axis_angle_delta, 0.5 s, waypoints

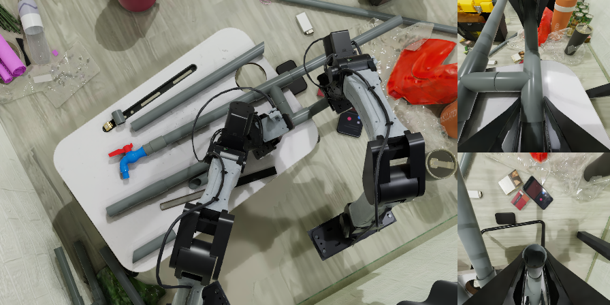R 301 -339 49, -1 -9 -100, -100 0 1, 25. L 301 -181 20, 0 -77 -64, -100 1 0, 33. Camera 151 42 1285, 12 -7 -99, -46 -89 0

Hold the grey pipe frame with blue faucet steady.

right position: 0.2 0.9 -1.5; rotation: 1.00 -0.03 0.00 22.1; gripper: 0.0
left position: 0.0 -0.1 0.2; rotation: -0.74 -0.68 0.00 0.5; gripper: 0.0
